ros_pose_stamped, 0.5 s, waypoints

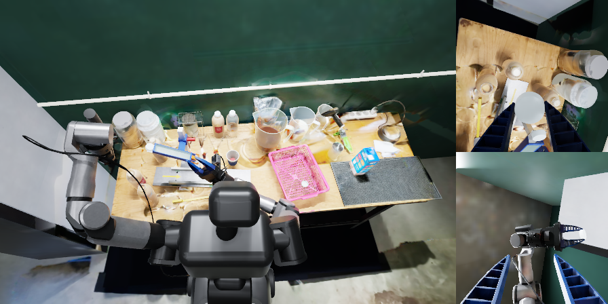R 341 149 391, 25 66 71, 10 71 -70, 55. L 340 496 466, 26 27 -93, 88 33 34, 38. Camera -181 -18 1344, 51 1 -86, -1 -100 -2
right_pose: {position: {x: 0.3406, y: 0.1494, z: 0.3907}, orientation: {x: -0.372, y: 0.096, z: -0.094, w: 0.919}}
right_gripper: {position: 0.0550}
left_pose: {position: {x: 0.3403, y: 0.4959, z: 0.4664}, orientation: {x: 0.547, y: 0.815, z: 0.187, w: 0.035}}
left_gripper: {position: 0.0376}

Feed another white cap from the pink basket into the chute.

right_pose: {position: {x: 0.3404, y: 0.1495, z: 0.3907}, orientation: {x: -0.372, y: 0.096, z: -0.094, w: 0.918}}
right_gripper: {position: 0.0564}
left_pose: {position: {x: 0.3938, y: 0.4682, z: 0.4617}, orientation: {x: 0.632, y: 0.719, z: 0.258, w: -0.130}}
left_gripper: {position: 0.0220}
